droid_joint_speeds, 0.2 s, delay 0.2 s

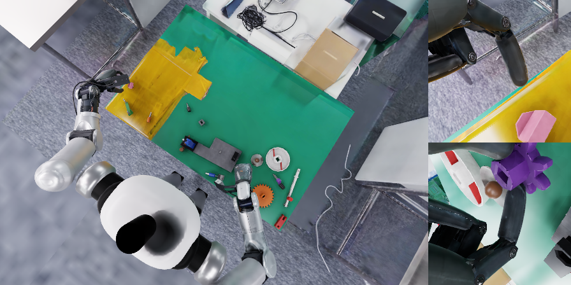R joints -26 -33 57 -93 70 29 3, 358 -192 46, 24 -24 -94, 78 63 4, 19, tips 70 131 57, 54 126 141, 33 96 74, 11 104 76, -12 113 68. L joints -16 26 37 -59 -62 -36 -14, 371 594 81, 22 -31 -92, -90 -42 -8, 53, tips 54 -120 102, 2 -147 152, -10 -96 73, -31 -98 75, -50 -97 68. Camera 291 -68 1117, 11 7 -99, 59 -80 1

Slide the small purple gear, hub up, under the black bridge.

[-0.17, 0.05, 0.19, 0.15, 0.11, -0.21, -0.34, 0.91, 0.000, 0.000, 0.000, 0.000, 0.000, 0.000, 0.000, 0.000, 0.000, 0.000, 0.000, 0.000, 0.000, 0.000, 0.000, 0.00, 0.00, 0.00, 0.00, 0.00, 0.00, 0.00, 0.41, 0.000, 0.000, 0.000, 0.000, 0.000, 0.000, 0.000, 0.000, 0.000, 0.000, 0.000, 0.000, 0.000, 0.000, 0.000]
